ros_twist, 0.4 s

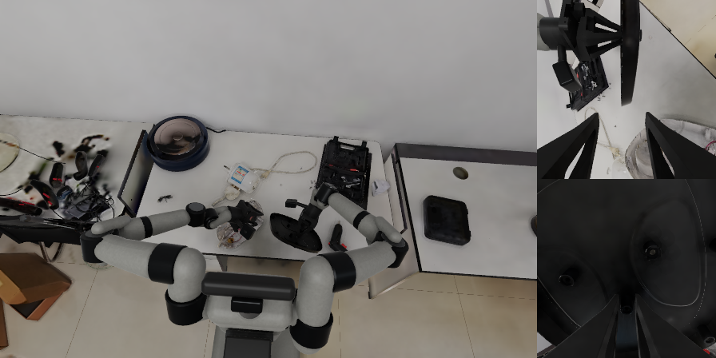R 321 -151 171, -57 39 -73, 72 -20 -67, 15. L 331 16 254, 20 -76 -61, -58 41 -70, 44. Camera -121 -34 1284, 52 2 -85, 7 -100 2

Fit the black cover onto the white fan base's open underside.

right_twist: {linear: {x: -0.004, y: -0.002, z: 0.006}, angular: {x: 0.01, y: 0.03, z: -0.05}}
right_gripper: {position: 0.000}
left_twist: {linear: {x: 0.002, y: -0.007, z: 0.003}, angular: {x: -0.04, y: -0.05, z: -0.02}}
left_gripper: {position: 0.045}
